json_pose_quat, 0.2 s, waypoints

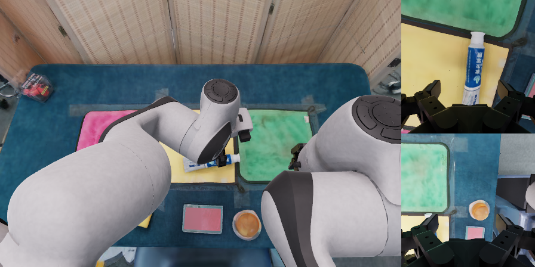R 330 -251 289, -2 -3 -100, -100 -2 2, 85. L 492 -78 107, -1 0 -100, -98 -20 1, 85. Camera 210 -47 859, 41 2 -91, 0 -100 -2
{"right": {"position": [0.330, -0.251, 0.289], "rotation": [0.017, 0.714, -0.700, 0.004], "gripper": 0.085}, "left": {"position": [0.492, -0.078, 0.107], "rotation": [0.002, 0.776, -0.631, -0.002], "gripper": 0.085}}

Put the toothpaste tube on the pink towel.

{"left": {"position": [0.485, -0.081, 0.091], "rotation": [0.002, 0.763, -0.647, -0.002], "gripper": 0.074}}
